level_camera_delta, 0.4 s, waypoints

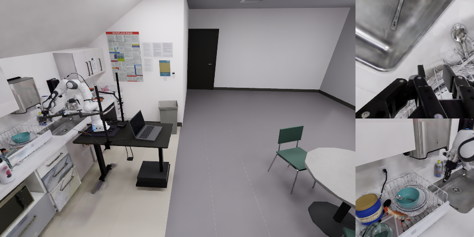R -1719 1046 1977, -20 97 -16, 52 -3 -85, 32. Camera 1231, 0 45 89, 100 0 0

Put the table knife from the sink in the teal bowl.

R504685552511531479505
